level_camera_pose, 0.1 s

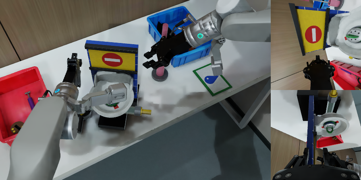R 42 579 498, -71 70 8, -12 -1 -99, 28. L -160 605 507, 2 33 95, -1 95 -33, 0. Camera 830, 0 83 56, 100 0 0
R511645375429570508488499401028 L460651377502533595499595467000

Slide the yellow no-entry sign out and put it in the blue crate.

R510640376427568508489500401026 L460652376502533595500595467000
